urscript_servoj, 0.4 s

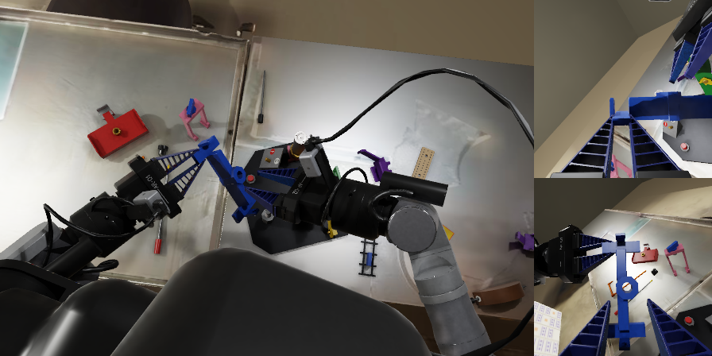R joints -24 -32 31 -104 -94 56 -125, 296 80 261, 2 96 -29, 85 -17 -50, 47. L joints 41 41 -9 -130 -13 -15 88, 295 190 287, 86 -50 -11, -47 -68 -56, 20. Camera 140 -1 973, 23 9 -97, 35 -94 0
servoj([-0.4120, -0.5516, 0.5329, -1.8167, -1.6415, 0.9756, -2.1772]) # right
rq_move(138) # right
servoj([0.7132, 0.7113, -0.1511, -2.2754, -0.2315, -0.2601, 1.5382]) # left
rq_move(206) # left

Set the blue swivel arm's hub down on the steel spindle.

servoj([-0.4433, -0.4837, 0.5847, -1.7644, -1.5864, 0.9418, -2.1592]) # right
rq_move(136) # right
rq_move(255) # left
